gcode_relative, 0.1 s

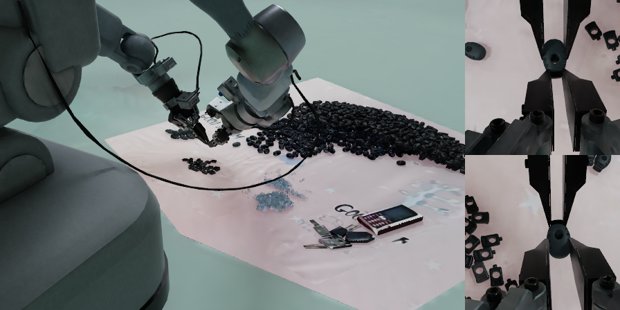R 506 -22 40, 25 67 -70, 96 -7 27, 14. L 507 2 42, 16 -60 -78, -96 10 -27, 8. Camera -604 -742 711, 76 45 -47, 51 -86 -1

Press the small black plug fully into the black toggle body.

T1 G91 G1 X0.0 Y0.0 Z0.0 A0.0 B0.0 C0.0 S0.0
T2 G91 G1 X0.0 Y2.0 Z0.1 A0.2 B0.0 C0.0 S0.0
